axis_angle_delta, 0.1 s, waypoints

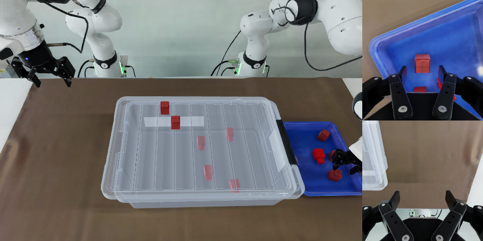R 534 -402 354, -8 -1 -100, 2 -100 1, 88. L 697 585 81, 0 0 -100, -35 -94 0, 57. Camera 1062 -44 886, -59 4 -80, 2 100 3

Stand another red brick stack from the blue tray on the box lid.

left position: -0.5 0.0 -2.0; rotation: 0.30 0.93 -0.21 0.1; gripper: 5.6
